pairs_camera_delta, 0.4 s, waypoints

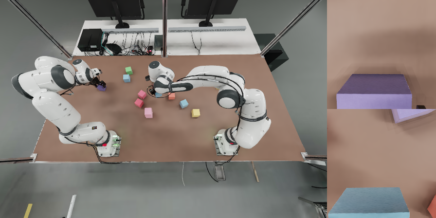R -53 -146 1011, 1 39 92, 88 -44 18, 53. L -665 -235 1157, -2 36 93, 99 11 -2, 86. Camera 1031, 0 -36 -93

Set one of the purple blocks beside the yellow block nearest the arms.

R: position x=+12 y=+51 z=-19 rotation rx=+2.1 ry=-8.5 rz=-20.6 grip=-40 | L: position x=+2 y=-1 z=+7 rotation rx=+0.3 ry=+0.7 rz=-0.8 grip=-56
